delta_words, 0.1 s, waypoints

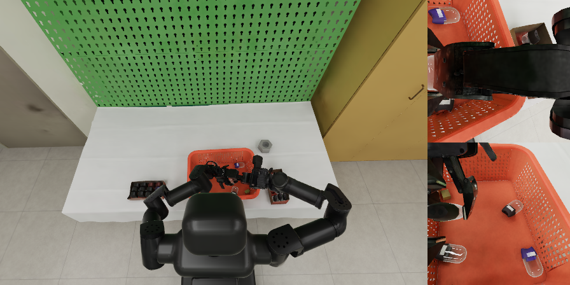R 112 1199 485, -51 81 29, 83 55 -7, 54. L 80 1242 500, 57 82 5, -21 20 -96, 41. Camera 1403, -2 85 53, 100 2 0

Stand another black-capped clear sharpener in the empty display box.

R left 1 down 2 tipaway 0 open 1 L right 4 up 2 near 2 tipaway 0 close 41
